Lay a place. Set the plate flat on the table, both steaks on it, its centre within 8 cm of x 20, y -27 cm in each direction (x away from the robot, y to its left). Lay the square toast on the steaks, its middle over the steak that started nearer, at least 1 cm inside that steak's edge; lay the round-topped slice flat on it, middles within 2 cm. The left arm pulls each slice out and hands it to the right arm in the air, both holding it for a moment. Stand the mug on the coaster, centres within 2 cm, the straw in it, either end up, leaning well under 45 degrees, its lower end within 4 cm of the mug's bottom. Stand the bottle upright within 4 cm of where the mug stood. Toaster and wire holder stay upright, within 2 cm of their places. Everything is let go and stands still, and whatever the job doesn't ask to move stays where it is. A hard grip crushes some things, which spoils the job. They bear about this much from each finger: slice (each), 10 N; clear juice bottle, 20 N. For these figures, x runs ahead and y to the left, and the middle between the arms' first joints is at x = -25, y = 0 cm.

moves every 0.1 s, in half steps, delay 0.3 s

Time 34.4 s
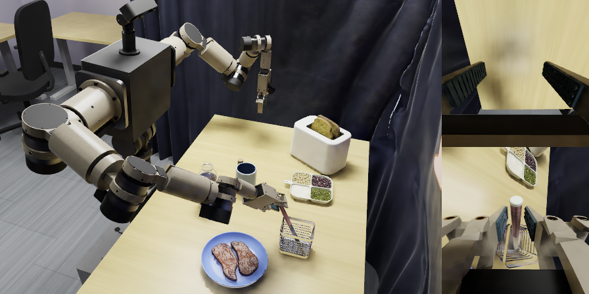C535 R550710468558570542580441487022e450628409 L548702619500600498467498406077e525665660

R498490505500500500493
R496478508500500500494
R494474507500500500495
R494474507500500500495
R496472506500500500504
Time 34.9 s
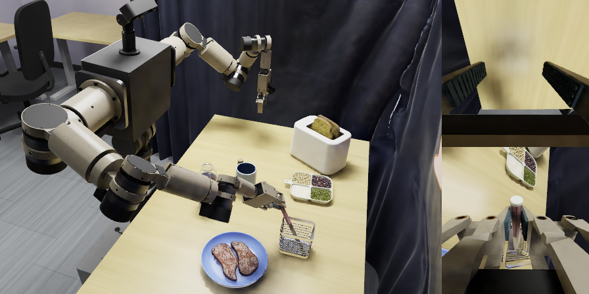C535 R550708469558570542580441487012e450626409 L548702619500600498467498406077e525665660

R496472508
R496478506
R494478507
R494476507
R494474507
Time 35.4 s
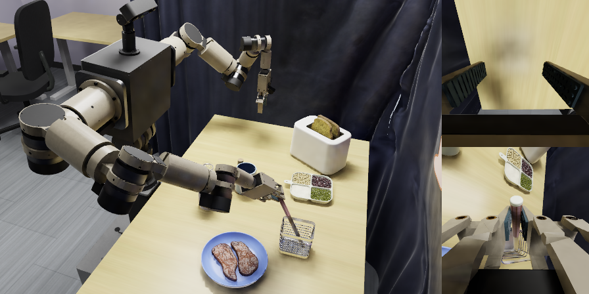C535 R548701470558570542580441487012e449619409 L548702619500600498467498406077e525665660

R495474508e496468508
R495472508e497468510
R494474507
R494474507
R495474508
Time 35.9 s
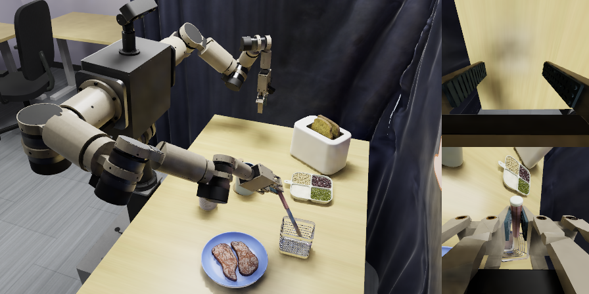C535 R547694472558570542580441487012e448612410 L548702619500600498467498406077e525665660

R496474508
R495474508
R494474507
R494474507
R495472508
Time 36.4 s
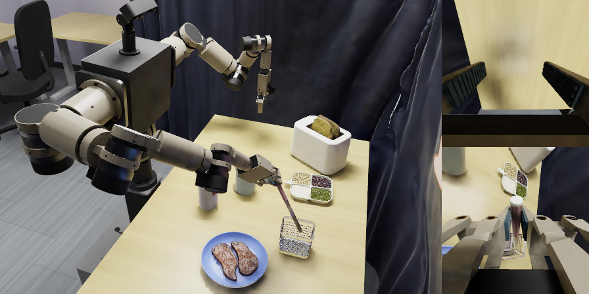C535 R545687474558570542580441487012e447606412 L548702619500600498467498406077e525665660

R495472508
R495474508
R496478506
R499490503
hold
